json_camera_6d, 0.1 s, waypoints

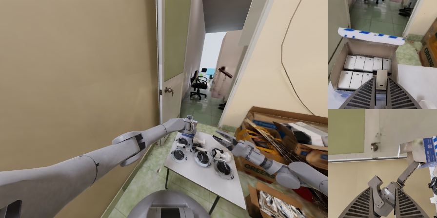R 365 177 637, -70 -44 56, -13 85 51, 43. L 256 194 838, 40 28 87, 90 7 -43, 21. Base. Camera 687, -1 -86 -50
{"right": {"position": [0.365, 0.177, 0.637], "rotation": [0.702, -0.289, 0.651, -0.126, 0.849, 0.513], "gripper": 0.043}, "left": {"position": [0.256, 0.194, 0.838], "rotation": [0.181, -0.956, 0.229, 0.900, 0.067, -0.431], "gripper": 0.021}, "base": [0.000, 0.000, 0.000]}

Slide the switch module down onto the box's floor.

{"right": {"position": [0.365, 0.178, 0.638], "rotation": [0.700, -0.296, 0.650, -0.117, 0.850, 0.513], "gripper": 0.045}, "left": {"position": [0.257, 0.197, 0.841], "rotation": [0.188, -0.952, 0.242, 0.899, 0.068, -0.433], "gripper": 0.008}, "base": [0.000, 0.000, -0.001]}
